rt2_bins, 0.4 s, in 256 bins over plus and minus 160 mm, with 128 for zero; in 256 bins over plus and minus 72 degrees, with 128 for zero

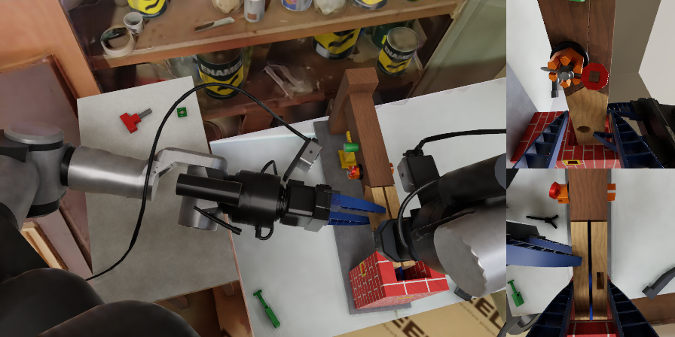R 418 -69 150, 16 22 -96, 76 -65 -2, 40. L 427 -22 134, 57 -82 -2, -1 -3 100, 56. Camera 152 -21 775, 29 28 -91, 69 -72 0

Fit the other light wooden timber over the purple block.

0 128 128 128 128 128 128 255 108 171 126 126 136 133 114
